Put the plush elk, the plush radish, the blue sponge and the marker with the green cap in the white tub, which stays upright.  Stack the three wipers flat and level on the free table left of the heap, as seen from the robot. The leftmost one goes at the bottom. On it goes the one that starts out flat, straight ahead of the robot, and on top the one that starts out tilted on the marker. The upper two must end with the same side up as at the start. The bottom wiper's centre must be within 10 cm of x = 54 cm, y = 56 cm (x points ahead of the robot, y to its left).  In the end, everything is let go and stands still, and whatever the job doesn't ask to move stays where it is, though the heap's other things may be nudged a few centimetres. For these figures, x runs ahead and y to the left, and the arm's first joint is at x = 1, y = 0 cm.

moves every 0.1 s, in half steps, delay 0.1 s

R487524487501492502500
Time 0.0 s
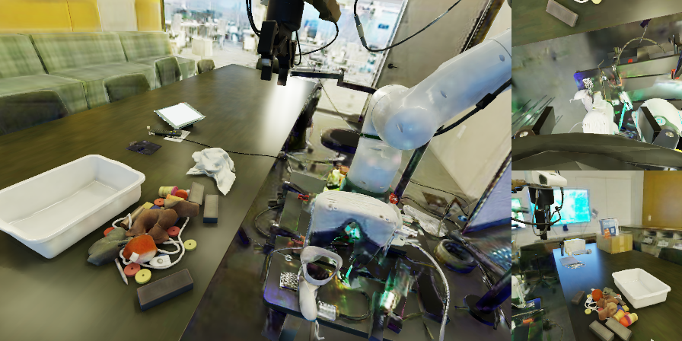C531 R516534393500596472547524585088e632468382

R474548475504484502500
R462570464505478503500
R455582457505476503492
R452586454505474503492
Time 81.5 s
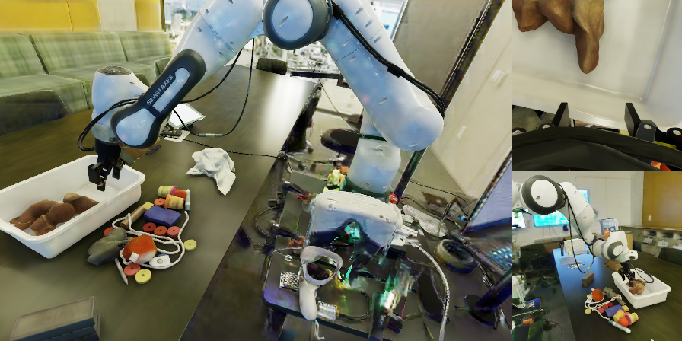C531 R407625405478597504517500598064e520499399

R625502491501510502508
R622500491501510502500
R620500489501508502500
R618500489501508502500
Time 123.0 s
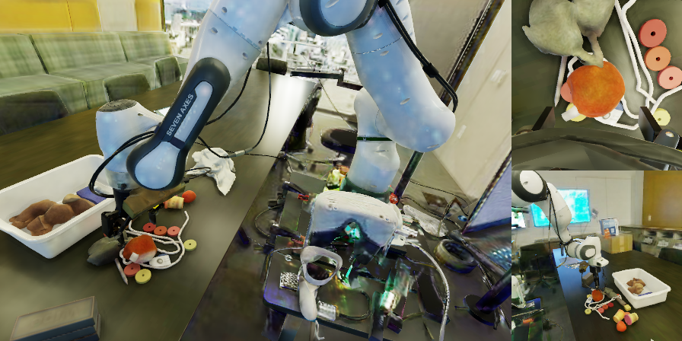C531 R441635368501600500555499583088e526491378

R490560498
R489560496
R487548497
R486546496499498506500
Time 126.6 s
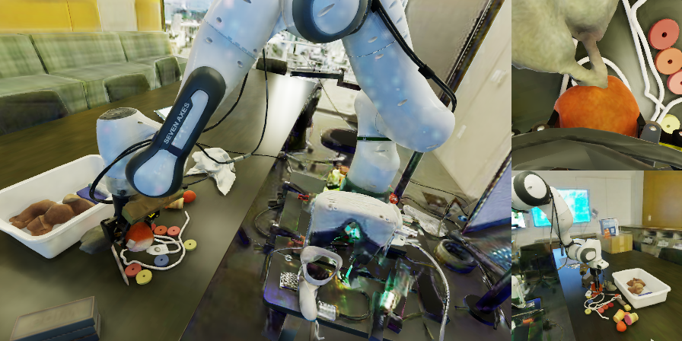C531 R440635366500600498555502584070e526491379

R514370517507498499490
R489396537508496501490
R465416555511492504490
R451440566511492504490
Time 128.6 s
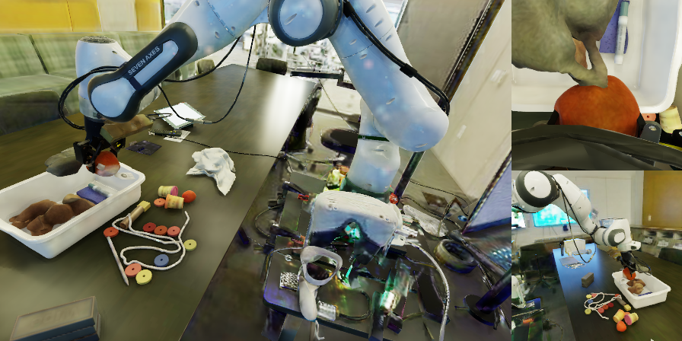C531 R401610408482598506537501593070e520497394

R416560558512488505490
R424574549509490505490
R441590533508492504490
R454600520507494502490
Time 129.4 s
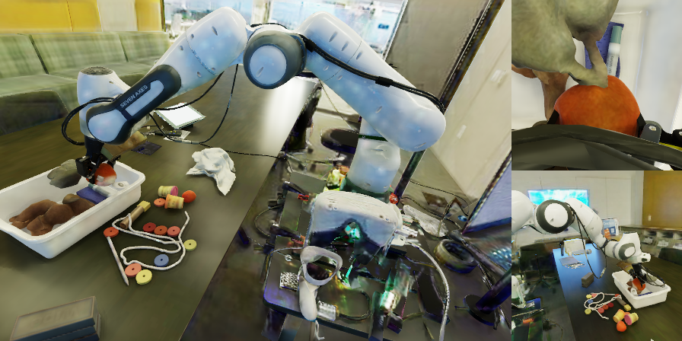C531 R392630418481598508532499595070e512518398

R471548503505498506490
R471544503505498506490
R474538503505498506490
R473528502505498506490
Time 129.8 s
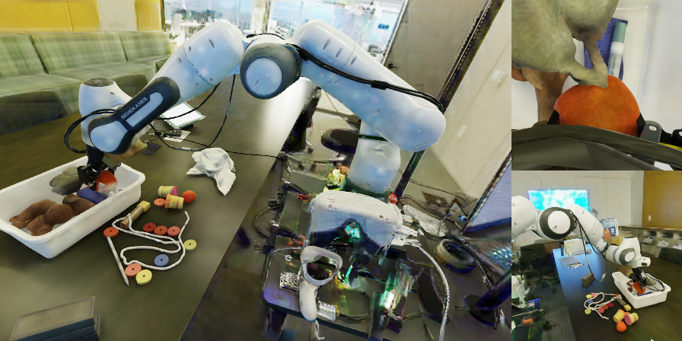C531 R392636418481598508531499595070e511523399

R473524502505498506490
R474522503505498506490
R476524502505498506490
R476528502505498506490
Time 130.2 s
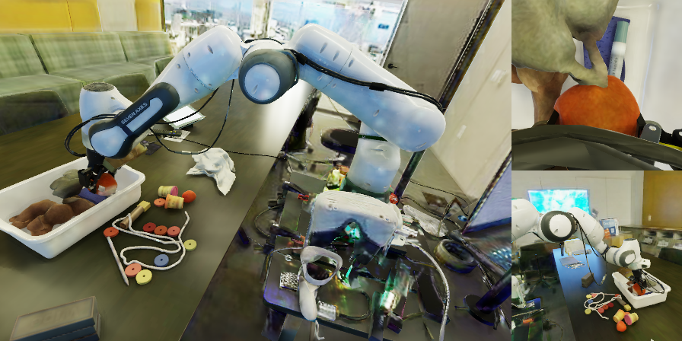C531 R391638418481598508531498595070e511525399

R477528501505498506490
R477524501505498506490
R478520502505498506490
R480516501504498505490
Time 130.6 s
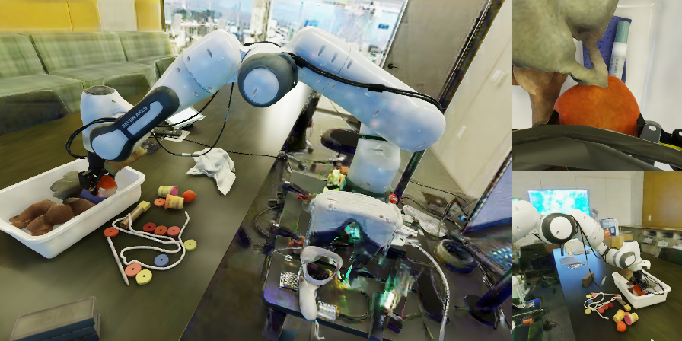C531 R391640418480598508531498595070e510527399

R480514501505498503490
R482514500505498503490
R482514500505498503490
R484514500
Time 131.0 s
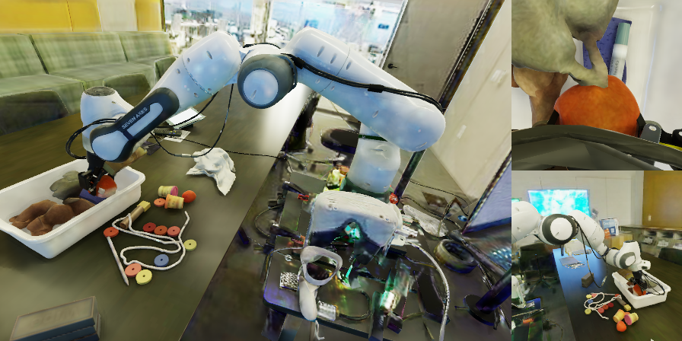C531 R390641418480598508531498595070e510528399

R486510499
R492508499
R496506498
hold
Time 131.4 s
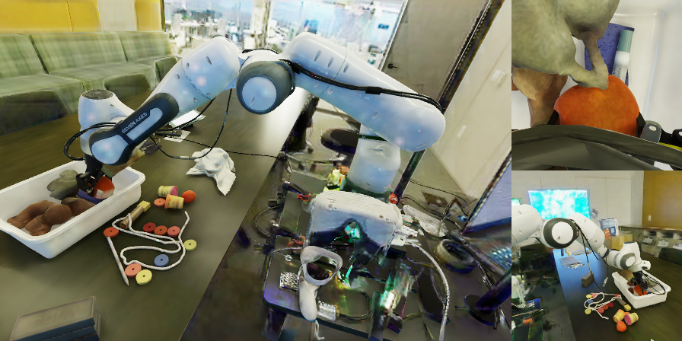C531 R388642418478597510530497595070e510531399

hold
R504498499
R504498499
R504498499
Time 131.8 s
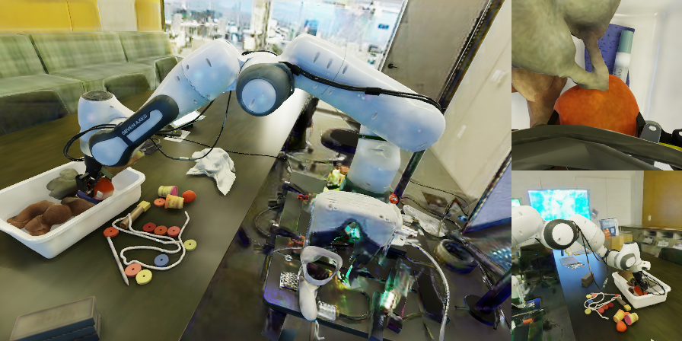C531 R388643418478597510530497595069e510531399

R504498499
R504498499
R504498499
R504498499
R504498499
R503496500
R503496500
R503496500
R503496500
R503496500
R504496502500500500519
R503496503500500500519
R501496502500500500519
R500496503500500500512
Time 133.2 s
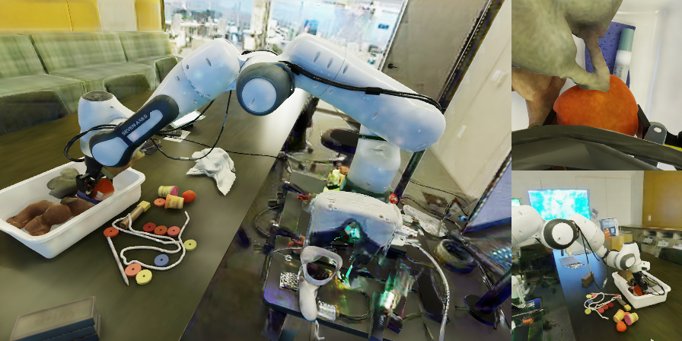C531 R389643418479597510530497595080e510531399

R498494501
R498496501
hold
hold
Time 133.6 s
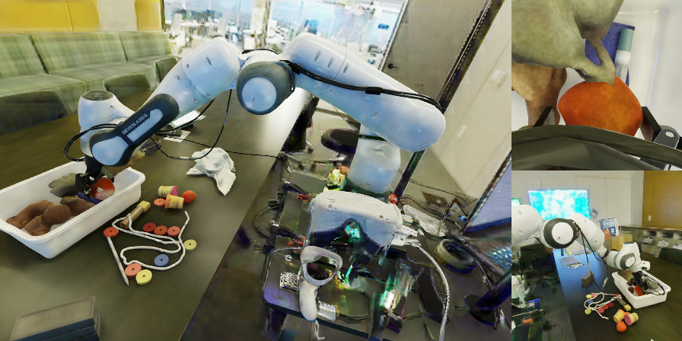C531 R389642418479597510530497595088e510530399

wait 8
R514454499
R532408497
R547364495
R565336491
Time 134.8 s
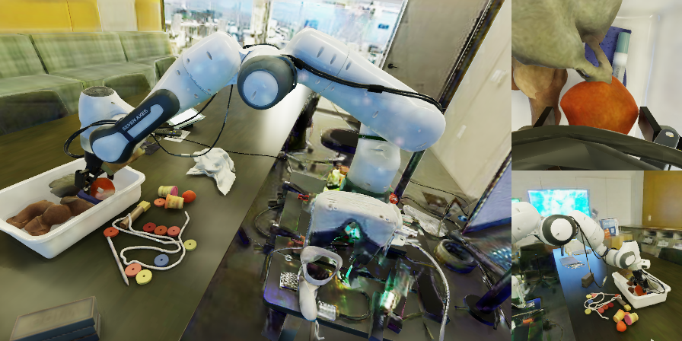C531 R389637418477597510531497595088e511525399

R561374489
R570378487
R575380488
R565410491
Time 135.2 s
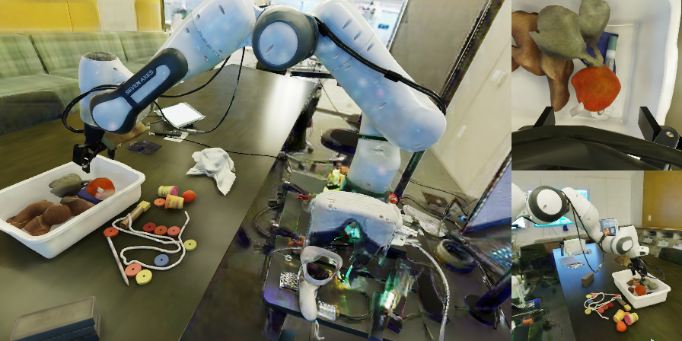C531 R393616417476597510532498595088e516506397

R553436492
R539468494501498494500
R527492496502498493500
R519502498502498493500
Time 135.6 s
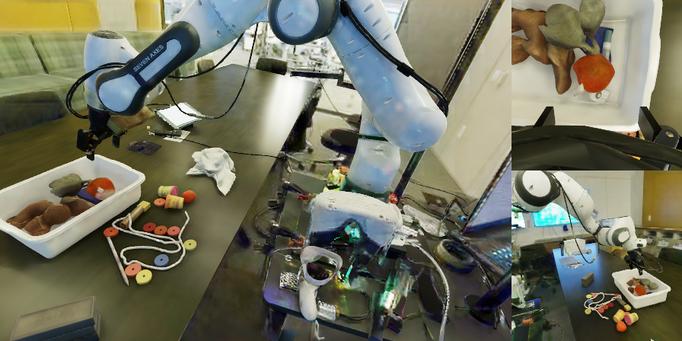C531 R399606417476597509532499595088e521495397

R512502498502496496500
R506500498
R504496499
R503494497
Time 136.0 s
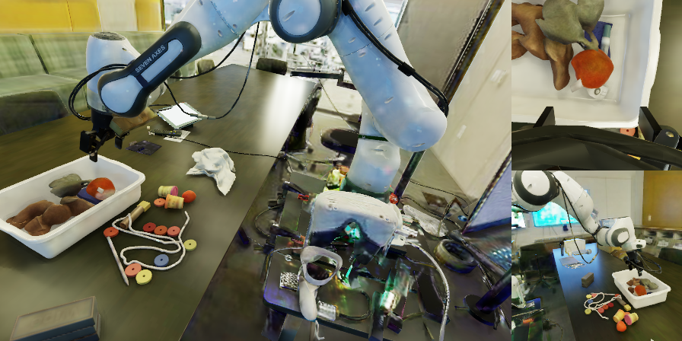C531 R401607417477597510532498595088e522495396

R503496497
R503496497
hold
hold
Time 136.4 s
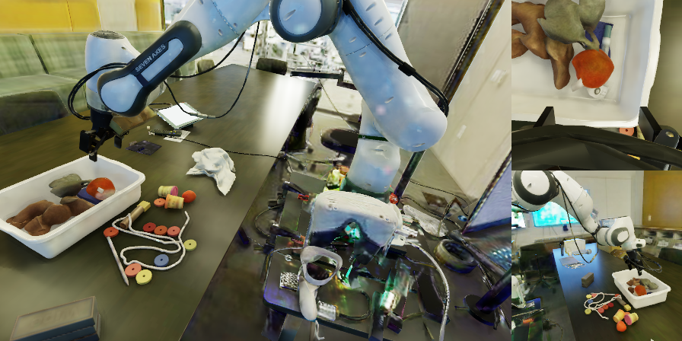C531 R401606416477597510530497595088e522494396

hold
hold
hold
hold
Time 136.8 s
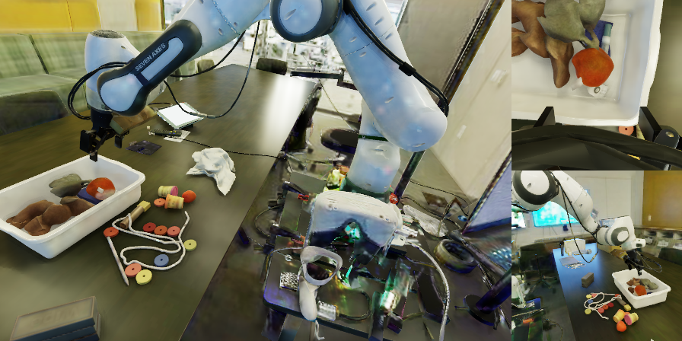C531 R401606416478597510530497595088e522494396

hold
hold
hold
hold
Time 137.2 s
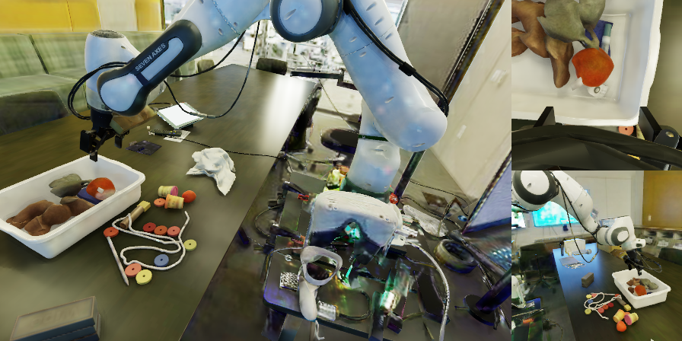C531 R401606416478597510530497595088e522494396

hold
hold
hold
hold
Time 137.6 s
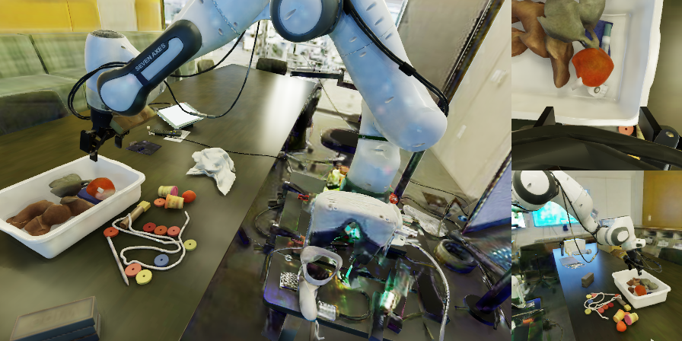C531 R401606416478597510530497595088e522494396

hold
hold
hold
hold
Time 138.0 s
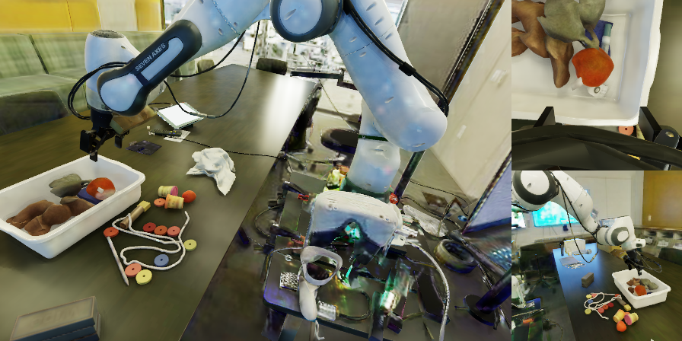C531 R401606416478597510530497595088e522494396

done
